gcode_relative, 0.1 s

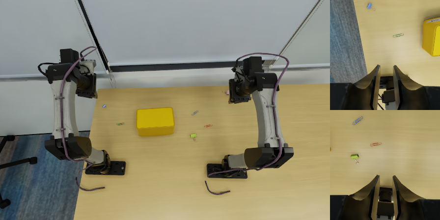R 266 -297 273, 42 6 -91, 8 -100 -3, 21. L 268 342 287, 42 -5 -91, -4 -100 4, 21. Camera -183 5 989, 48 1 -88, 3 -100 0

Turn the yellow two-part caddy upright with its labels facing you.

T1 G91 G1 X-0.5 Y9.2 Z-6.3 A-0.7 B-2.7 C6.7 S0.0
T2 G91 G1 X-0.1 Y-6.3 Z-6.4 A-2.4 B-0.6 C-2.2 S0.0
